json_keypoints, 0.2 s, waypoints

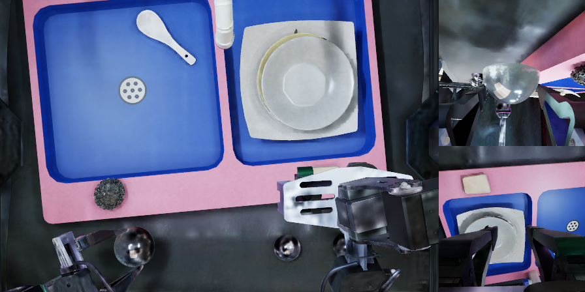R -53 -132 275, 4 14 -99, -3 99 14, 33. L -191 153 81, 30 -77 -56, 93 38 -2, 61. Camera -2 0 859, -1 -1 -100, 0 -100 1
{"right": {"points": [-57.4, -149.7, 394.0, -52.2, -158.6, 271.6, -53.9, -106.3, 279.1]}, "left": {"points": [-227.4, 245.9, 148.2, -153.6, 168.2, 80.6, -228.9, 137.7, 82.3]}}

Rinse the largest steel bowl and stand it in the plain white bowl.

{"right": {"points": [-52.1, -145.6, 402.6, -50.0, -147.5, 280.3, -55.8, -100.4, 289.0]}, "left": {"points": [-199.9, 234.8, 152.1, -123.2, 150.1, 99.4, -192.8, 120.7, 99.6]}}
